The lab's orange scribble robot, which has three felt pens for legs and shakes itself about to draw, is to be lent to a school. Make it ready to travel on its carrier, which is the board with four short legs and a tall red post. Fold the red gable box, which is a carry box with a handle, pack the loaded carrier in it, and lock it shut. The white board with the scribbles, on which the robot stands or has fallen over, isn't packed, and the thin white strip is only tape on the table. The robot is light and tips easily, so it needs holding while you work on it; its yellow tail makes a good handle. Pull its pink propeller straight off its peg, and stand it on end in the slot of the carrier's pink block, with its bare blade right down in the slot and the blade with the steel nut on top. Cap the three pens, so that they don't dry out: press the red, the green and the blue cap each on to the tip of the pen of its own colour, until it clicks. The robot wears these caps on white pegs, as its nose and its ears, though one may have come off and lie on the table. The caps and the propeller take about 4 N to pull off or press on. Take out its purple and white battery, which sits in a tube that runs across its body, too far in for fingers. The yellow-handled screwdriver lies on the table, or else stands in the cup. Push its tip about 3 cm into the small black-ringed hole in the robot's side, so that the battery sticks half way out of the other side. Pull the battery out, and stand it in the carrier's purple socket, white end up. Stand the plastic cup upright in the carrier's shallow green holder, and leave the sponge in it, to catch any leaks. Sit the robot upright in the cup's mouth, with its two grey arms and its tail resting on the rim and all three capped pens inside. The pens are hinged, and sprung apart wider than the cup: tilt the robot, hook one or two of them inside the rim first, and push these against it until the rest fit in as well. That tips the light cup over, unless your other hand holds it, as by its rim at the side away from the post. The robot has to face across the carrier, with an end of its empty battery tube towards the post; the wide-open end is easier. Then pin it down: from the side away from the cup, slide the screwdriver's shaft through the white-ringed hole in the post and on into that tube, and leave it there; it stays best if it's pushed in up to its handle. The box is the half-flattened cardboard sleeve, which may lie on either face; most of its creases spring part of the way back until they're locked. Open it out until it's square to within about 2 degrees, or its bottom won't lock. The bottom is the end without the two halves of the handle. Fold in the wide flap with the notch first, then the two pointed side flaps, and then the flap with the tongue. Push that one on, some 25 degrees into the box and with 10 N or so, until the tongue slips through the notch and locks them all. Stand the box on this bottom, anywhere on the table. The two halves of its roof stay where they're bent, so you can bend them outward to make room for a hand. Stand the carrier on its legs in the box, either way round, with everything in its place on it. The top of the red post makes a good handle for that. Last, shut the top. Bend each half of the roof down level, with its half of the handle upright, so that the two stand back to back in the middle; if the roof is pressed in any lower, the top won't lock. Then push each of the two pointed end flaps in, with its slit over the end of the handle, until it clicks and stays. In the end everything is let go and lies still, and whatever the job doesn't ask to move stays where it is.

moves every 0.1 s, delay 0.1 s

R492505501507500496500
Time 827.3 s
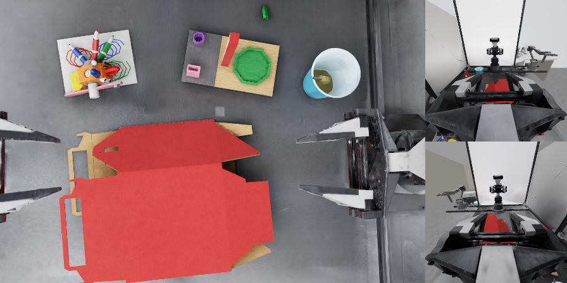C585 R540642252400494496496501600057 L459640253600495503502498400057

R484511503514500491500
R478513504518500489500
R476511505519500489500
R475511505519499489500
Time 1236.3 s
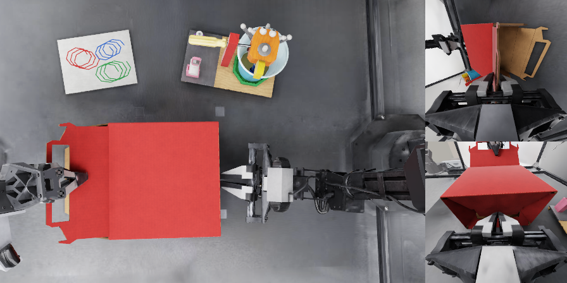C585 R512706245404528504503499600000 L458683248572568510432573497004

R489494501500500503500 L496508500500500503497
R492494501 L496508500500499503497
R494494501 L496508500500499503497
R494494501 L496508500500500503497
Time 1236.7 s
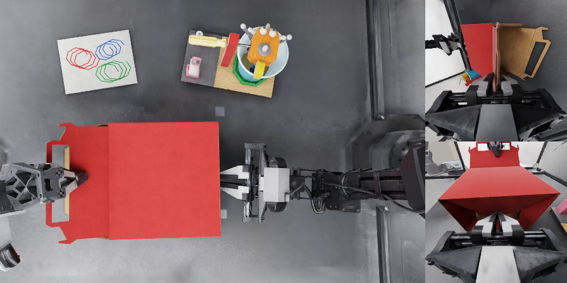C585 R511706245404527503503499600000 L458683248572568510432573497004

R494494501 L496508500500500503497
R494494501 L496508500500500503497
R494494501 L496508500500499503497
R495495501 L496508500500499503497
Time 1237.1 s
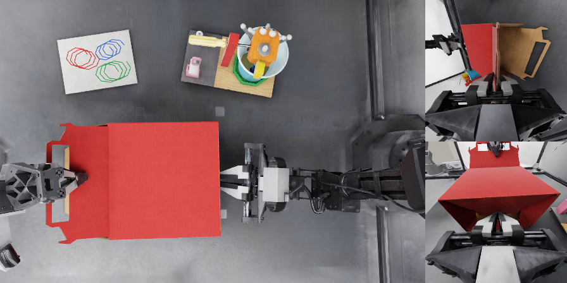C585 R510706245404527503503499600000 L458683248572568510432573497004

R496496501 L496508500500500503497
R497496501 L496508500500500503497
R497496501 L496508500500500503497
R497496501 L496508500500499503497
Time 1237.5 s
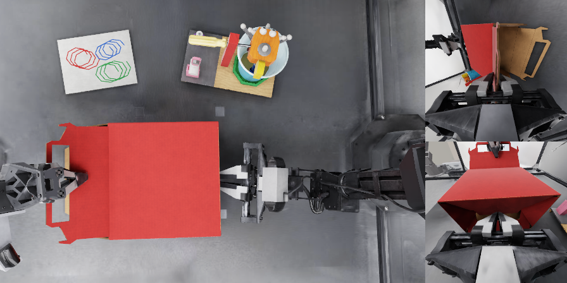C585 R510705245404527503503499600000 L458683248572568510432573497004

R497496501 L496508500500499503497
R497496501 L496508500500500503497
R497496500 L496508500500500503497
R497496500 L496508500500500503497
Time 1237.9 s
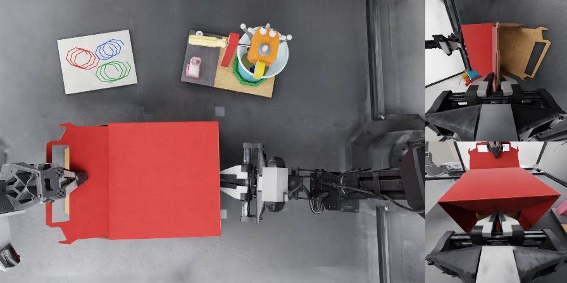C585 R509705245404526503503500600000 L458683248572568510432573497004

R498497501 L496508499500500503497
R498497501 L496508500500499503497
R498497501 L496508500500499503497
R498497500 L496508500500499503497
R498497500 L496508500500499503497
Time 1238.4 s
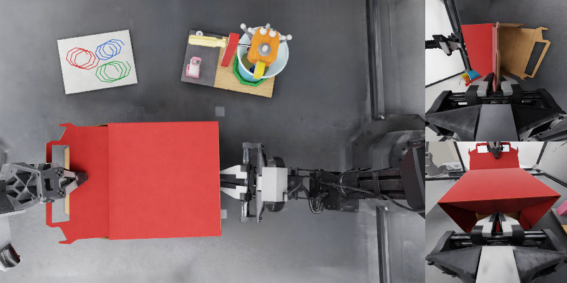C585 R509705245404526503503500600000 L458683248572568510432573497004

R499498500 L496508500500499503497
R499497500 L496508500500499503497
R499497500 L496508500500500503497
R499497500 L496508500500500503497
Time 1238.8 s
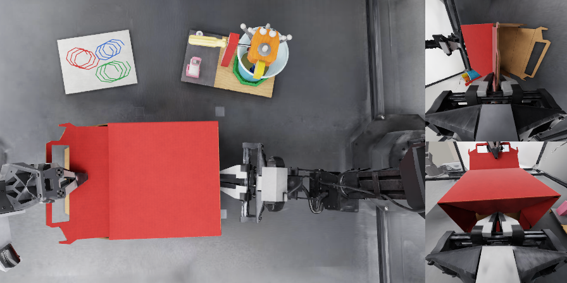C585 R509705245404526504504500600000 L458683248572568510432573496004

R499498500 L496508500500500503497
R499497500 L496508500500499503497
R504498501 L496508500500500503497
R509500502499499501500 L496508500500499503497
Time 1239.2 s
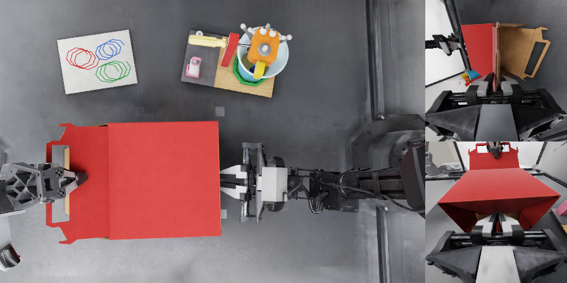C585 R509705245403526504504500600000 L458683248572568510432573496004

R516501503 L496508500500500503497
R522503503 L496508500500500503497
R529504501499503500500 L496508500500500503497
R532503498499505500500 L496508500500499503497
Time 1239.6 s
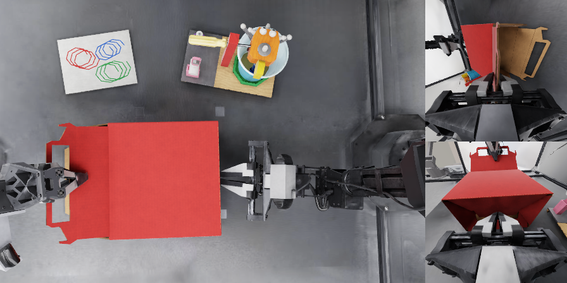C585 R513704247403523504504500600000 L458683248572568510432573496004

R531503495500505499500 L496508500500499503497
R522505496500503498500 L496508500500499503497
R519504498 L496508500500500503497
R519504500500502498500 L496508501500499503497
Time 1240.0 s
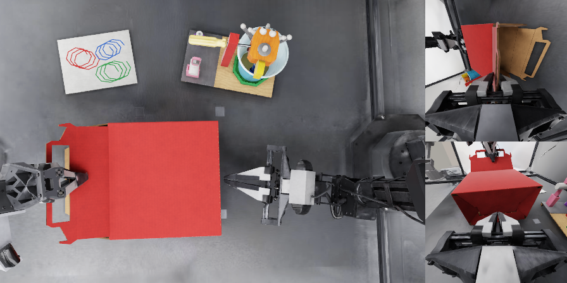C585 R520704245403522509509501600000 L458683248572568510432573496004

R520504499500502498500 L496508500500500503497
R518504498500502498500 L496508500500500503497
R516504499 L496508500500500503497
R516504499500502498500 L496508500500499503497
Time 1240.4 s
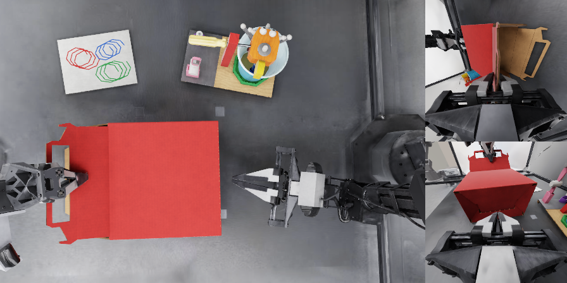C585 R524704245403521511512501599000 L458683247572568509432573496004

R516504500 L496508500501499503497
R515504499 L496508500500499503497
R513505501 L496507501500500503497
R510505502 L496508501501500503497
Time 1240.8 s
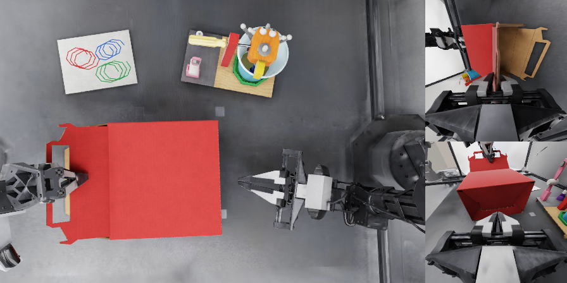C585 R527704244403521513514502599000 L458683247572568510432573496004

R508505502 L496508500501500503497
R508505502 L496508500501499503497
R508505502 L496508500501500503497
R508505502 L495508501501500503497
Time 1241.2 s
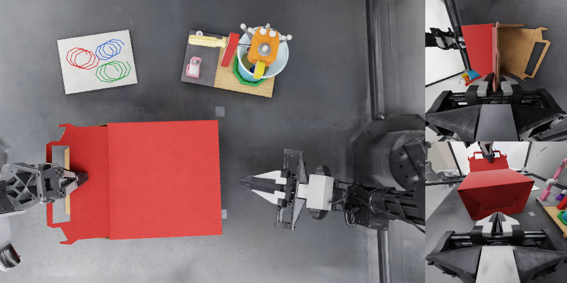C585 R527704244403521513514502599000 L458683247572568510432573496004

R507505502 L496508501501500503497
R507505501 L496508500501500504497
R507505501 L496508500500500503497
R508506502 L495508500500500503497
R507505502 L495508500501500503497
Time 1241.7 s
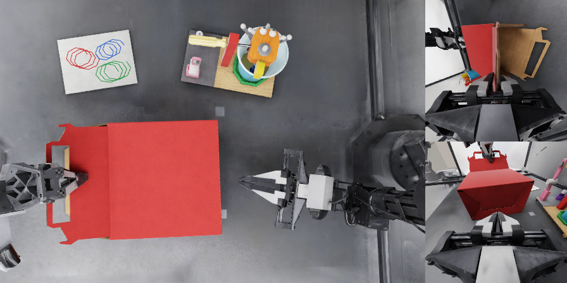C585 R527704244403521513514502599000 L458683247572568510432573496004

R507505502 L496508500501500503497
R507505502 L496507500501500503497
R507505501 L496507501501500503497
R507505502 L495508501501500503497
R508506502 L496507500501500503497
R507505502 L496507500501500503497
R507506502 L495508500501500503497
R507505502 L495508501501500503497
R508506501 L496507501501500503497
R508506502 L496507501500500503497
R507506502 L496507500501500503497
R508506501 L496507500501500503497
R508506502 L495508500501500503497
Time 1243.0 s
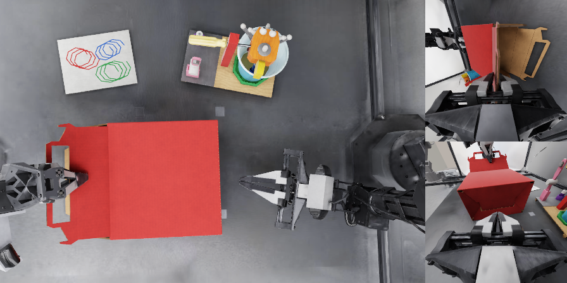C585 R527703244403521513514502599000 L458683247572568509432573496004

R507506502 L495508501501500503497
R507506502 L495508501501500503497
R507506502 L495508501501499503497
R509505504494501494514 L496508501501500503497
R510503506486502490507 L496508501501500503497
